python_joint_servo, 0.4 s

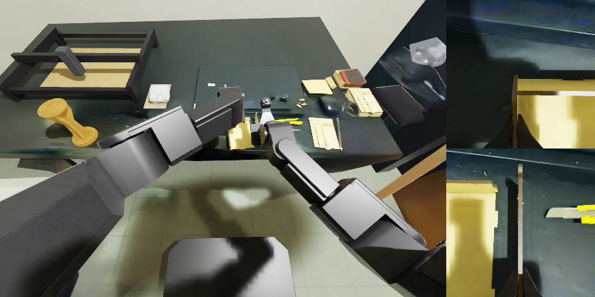R joints -19 13 39 -89 -17 -33 61, 585 -110 30, 59 3 -81, 9 -100 2, 2. L joints 48 0 -66 57 53 55 -69, 624 5 17, 15 1 -99, 8 -100 0, 2. Torso joints 60. Base. Camera 213 29 546, 52 -1 -86, -2 -100 0
right.servo_j([-0.326, 0.222, 0.688, -1.545, -0.288, -0.573, 1.066])
right.gripper.move(0.002)
left.servo_j([0.829, 0.000, -1.158, 1.001, 0.917, 0.957, -1.212])
left.gripper.move(0.002)
torso.move(0.060)
base.move(0.000, 0.000, 0.000)

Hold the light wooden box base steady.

right.servo_j([-0.321, 0.212, 0.688, -1.543, -0.296, -0.572, 1.065])
right.gripper.move(0.000)
left.servo_j([0.831, 0.000, -1.158, 1.001, 0.905, 0.960, -1.212])
left.gripper.move(0.000)
